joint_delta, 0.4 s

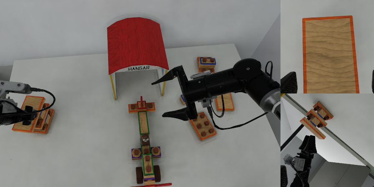R joints 6 93 -69 64 67 36, 319 -58 240, 12 86 -50, -77 -24 -59, 92. L joints 21 91 -61 -27 43 53, 367 369 146, 47 -12 -88, -23 -97 0, 74. Camera 31 36 772, 50 -6 -86, -11 -99 0

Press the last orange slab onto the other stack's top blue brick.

R469488560397337446502 L521463480514554486501
